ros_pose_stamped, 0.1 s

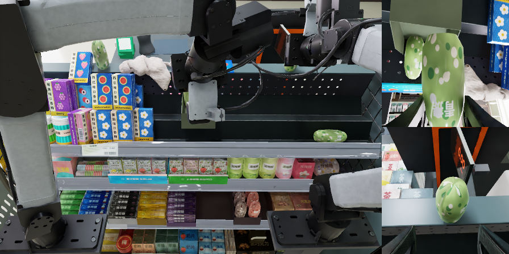R 343 -275 221, 81 -6 -59, -6 -100 1, 54. L 240 -15 213, 59 13 -80, -18 98 3, 34. Camera -232 2 566, 69 -2 -72, -2 -100 1
right_pose: {position: {x: 0.3429, y: -0.2749, z: 0.2209}, orientation: {x: 0.891, y: -0.023, z: 0.452, w: 0.019}}
right_gripper: {position: 0.0536}
left_pose: {position: {x: 0.2402, y: -0.0148, z: 0.2131}, orientation: {x: -0.079, y: 0.945, z: 0.042, w: 0.313}}
left_gripper: {position: 0.0342}

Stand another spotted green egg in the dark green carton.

right_pose: {position: {x: 0.3466, y: -0.2785, z: 0.2365}, orientation: {x: 0.886, y: -0.010, z: 0.464, w: 0.009}}
right_gripper: {position: 0.0546}
left_pose: {position: {x: 0.2417, y: -0.0168, z: 0.2148}, orientation: {x: -0.063, y: 0.939, z: 0.066, w: 0.333}}
left_gripper: {position: 0.0293}
